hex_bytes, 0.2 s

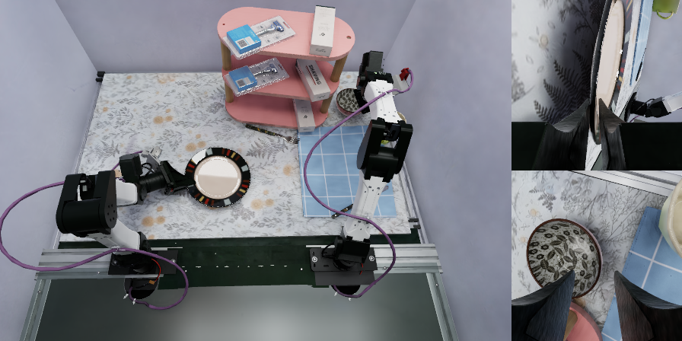R 409 868 716, 49 78 39, 29 27 -92, 41. L -197 938 437, 78 38 49, 41 -91 6, 8. Camera 970, 2 89 46, 100 -2 0

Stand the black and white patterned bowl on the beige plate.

8008008008008008008F27F17F67FE8097E97EBFFF
